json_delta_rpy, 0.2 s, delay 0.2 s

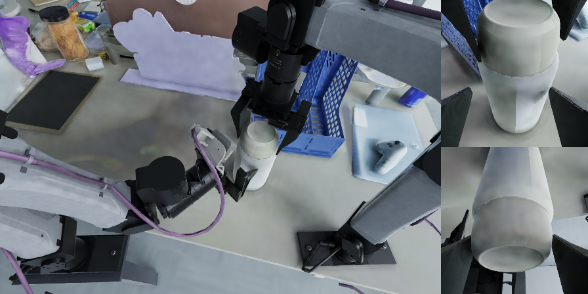R 190 -103 179, -3 1 -100, -49 -87 1, 86. L 171 -63 135, 64 -77 -2, -77 -64 1, 87. Camera -85 -5 555, 56 -3 -83, -3 -100 2

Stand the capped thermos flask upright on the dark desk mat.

{"right": {"position": {"x": 5.3, "y": -16.0, "z": 16.3}, "rotation": {"roll": 1.6, "pitch": -3.5, "yaw": -2.2}, "grip": 1.00}, "left": {"position": {"x": -0.9, "y": 1.9, "z": 12.3}, "rotation": {"roll": 0.1, "pitch": 0.0, "yaw": -0.9}}}
